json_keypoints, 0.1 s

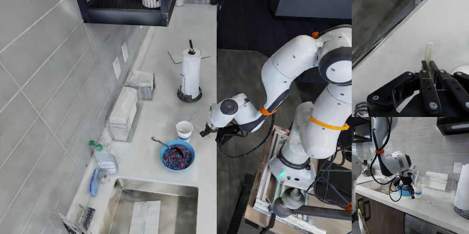R 416 29 233, 26 -22 -94, 41 91 -10, 9. Camera 245 708 1157, 31 -58 -76, -88 -47 0
{"arm": {"points": [385.3, 56.0, 346.1, 410.5, 16.0, 234.8, 422.4, 42.5, 231.9]}}

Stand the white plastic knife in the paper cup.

{"arm": {"points": [412.8, 47.7, 426.0, 413.6, 15.3, 310.0, 418.1, 34.4, 306.4]}}
